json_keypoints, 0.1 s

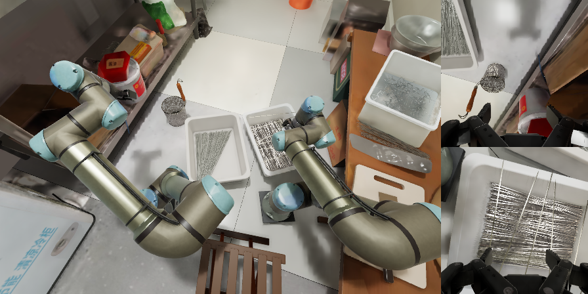R 307 -389 192, 8 -1 -100, 91 41 7, 87. L 375 367 469, 50 2 -86, -2 100 2, 88. Camera -189 -9 1101, 46 -2 -89, -5 -100 0
{"right": {"points": [297.0, -388.2, 312.1, 257.9, -410.9, 188.7, 355.4, -367.6, 196.2]}, "left": {"points": [314.8, 364.1, 572.5, 374.1, 420.6, 469.7, 376.0, 313.1, 467.9]}}

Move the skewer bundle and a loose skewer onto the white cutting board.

{"right": {"points": [282.3, -393.7, 277.7, 232.0, -406.9, 156.9, 336.4, -380.9, 158.6]}}
